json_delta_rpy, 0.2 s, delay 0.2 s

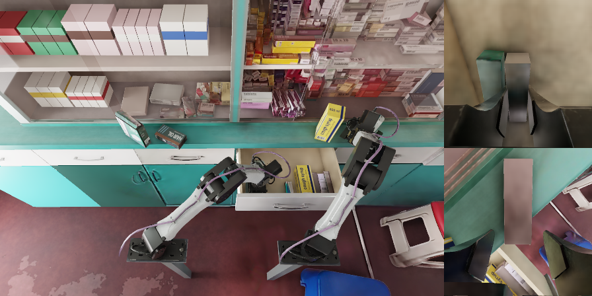R 472 -553 228, 54 -48 -69, -66 -75 1, 77. L 297 -115 37, 27 1 -96, 3 -100 0, 26. Camera -165 26 1185, 53 2 -85, 2 -100 -1

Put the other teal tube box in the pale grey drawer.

{"right": {"position": {"x": -0.3, "y": 0.2, "z": -0.2}}, "left": {"rotation": {"roll": 0.0, "pitch": 0.1, "yaw": -0.3}, "grip": 0.26}}
